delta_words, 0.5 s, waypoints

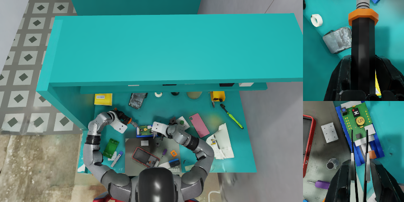R 56 1072 273, -44 88 19, 27 -7 96, 22. L -147 1008 343, 33 87 37, -64 50 -59, 28. Camera 1188, 1 92 39, 100 -1 0

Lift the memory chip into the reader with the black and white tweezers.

R left 56 down 19 away 35 tipnear 7 ccw 20 tipright 4 close 2 L left 2 down 7 away 27 tipaway 3 cw 3 tipleft 15 close 16
